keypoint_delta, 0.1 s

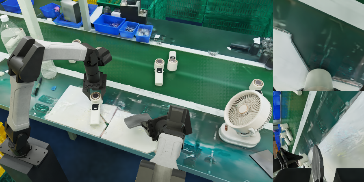R 25 716 526, -30 58 76, 20 82 -54, 6. L -191 771 713, -2 99 12, 100 1 5, 51. Camera 811, 0 71 70, 100 0 0

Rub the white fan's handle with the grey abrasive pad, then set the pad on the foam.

R469500508500503497498494503 L500500500460499498540500502
